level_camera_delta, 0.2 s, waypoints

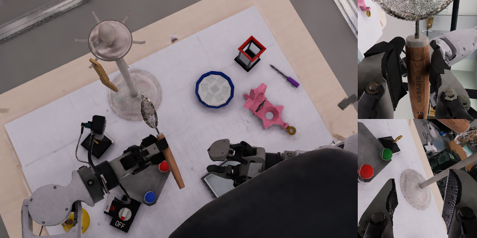R 70 920 109, -99 12 12, -1 -73 68, 45. L -38 883 135, 84 18 51, 18 -98 4, 21. Camera 1134, 0 98 21, 100 0 0

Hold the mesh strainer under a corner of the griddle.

R492493496509501515499 L500500500500500500487
